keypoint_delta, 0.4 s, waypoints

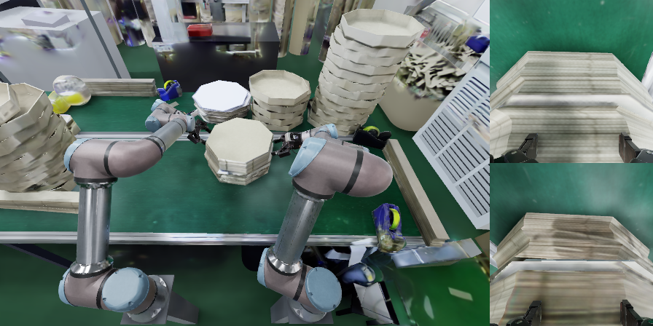R 158 823 780, -81 55 19, -23 1 -97, 86. L -190 825 855, 82 55 -17, 21 0 98, 88. Camera 970, 1 77 63, 100 -1 0

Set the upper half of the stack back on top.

R496504501497498496499498505 L503504500500499499500499499
